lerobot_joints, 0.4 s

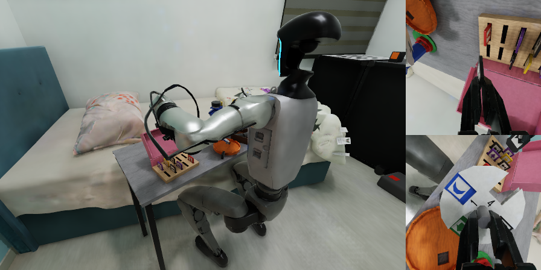R joints -53 -50 46 -22 10 13 61, 225 38 207, -3 79 -62, 73 44 53, 15. L joints -5 77 10 -4 53 -75 -18, 227 222 217, 33 -41 -85, 3 90 -43, 4. Camera -272 501 563, 70 -51 -49, -59 -81 0
{"right_j1.pos": -53.0, "right_j2.pos": -49.9, "right_j3.pos": 46.5, "right_j4.pos": -21.8, "right_j5.pos": 9.8, "right_j6.pos": 12.5, "right_j7.pos": 60.9, "right_grip.pos": 19, "left_j1.pos": -4.6, "left_j2.pos": 77.4, "left_j3.pos": 9.6, "left_j4.pos": -4.5, "left_j5.pos": 52.7, "left_j6.pos": -74.6, "left_j7.pos": -18.2, "left_grip.pos": 5}

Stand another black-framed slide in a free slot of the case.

{"right_j1.pos": -53.0, "right_j2.pos": -49.9, "right_j3.pos": 46.5, "right_j4.pos": -21.8, "right_j5.pos": 9.8, "right_j6.pos": 12.5, "right_j7.pos": 60.9, "right_grip.pos": 0, "left_j1.pos": -1.5, "left_j2.pos": 80.6, "left_j3.pos": 8.7, "left_j4.pos": -4.9, "left_j5.pos": 58.9, "left_j6.pos": -71.1, "left_j7.pos": -17.1, "left_grip.pos": 0}
